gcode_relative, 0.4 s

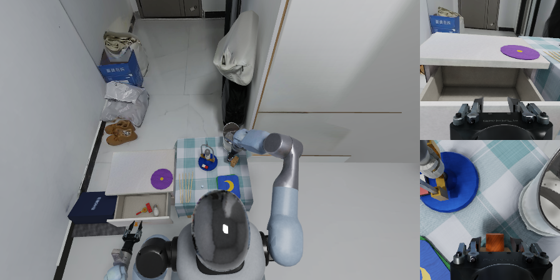R 591 -129 39, 12 13 -98, 76 -65 0, 52. L 227 444 5, 91 -12 -39, -9 -99 9, 43. Camera -81 20 1327, 54 -1 -84, -5 -100 -2

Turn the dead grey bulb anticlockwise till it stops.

T1 G91 G1 X1.1 Y0.4 Z-6.9 A0.0 B0.0 C0.0 S52.3
T2 G91 G1 X19.9 Y-27.0 Z32.1 A-2.3 B-1.0 C-3.5 S43.3
